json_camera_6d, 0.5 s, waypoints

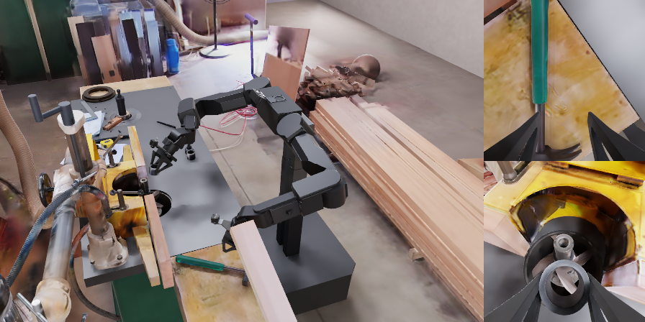R -380 32 1862, -59 80 -4, -64 -44 64, 44. L -53 314 1590, -41 69 60, 26 -54 80, 51. Base. Camera 1249, 0 -83 -56
{"right": {"position": [-0.380, 0.032, 1.862], "rotation": [-0.492, -0.405, -0.770, -0.637, -0.436, 0.636], "gripper": 0.044}, "left": {"position": [-0.053, 0.314, 1.590], "rotation": [-0.876, -0.480, -0.045, 0.256, -0.541, 0.801], "gripper": 0.051}, "base": [0.000, 0.000, 0.000]}

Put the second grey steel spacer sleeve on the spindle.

{"right": {"position": [-0.404, 0.043, 1.848], "rotation": [-0.478, -0.422, -0.771, -0.632, -0.444, 0.635], "gripper": 0.000}, "left": {"position": [-0.053, 0.314, 1.590], "rotation": [-0.876, -0.481, -0.045, 0.256, -0.541, 0.802], "gripper": 0.052}, "base": [0.000, 0.000, 0.000]}
